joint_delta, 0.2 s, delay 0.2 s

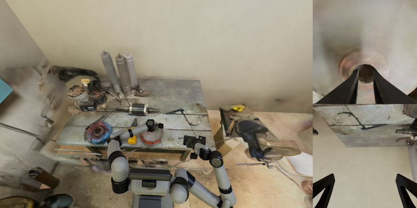R joints 52 72 127 -141 6 -67 -69, 278 -264 368, 79 -3 -62, 4 100 1, 89. L joints -51 22 -64 -95 -25 61 -78, 464 31 76, -2 0 -100, -100 -1 2, 21. Camera -118 -27 1218, 62 1 -79, 3 -100 1

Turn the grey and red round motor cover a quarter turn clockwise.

L497498501502500500500521
